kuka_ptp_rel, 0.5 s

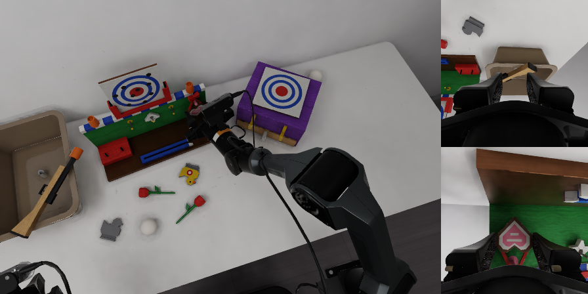R joints 28 132 -72 19 -37 -11, 534 -63 73, 90 26 -35, -28 96 0, 54. L joints 12 41 -30 -1 46 1, 199 331 210, 61 13 -78, -17 98 3, 32. Camera 130 -7 767, 37 -11 -92, -30 -96 0

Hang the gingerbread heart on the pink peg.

R: PTP_REL {A1 0.00, A2 0.04, A3 -0.08, A4 -0.04, A5 0.01, A6 0.09}
R: GRIP(49.6)
L: GRIP(32.4)
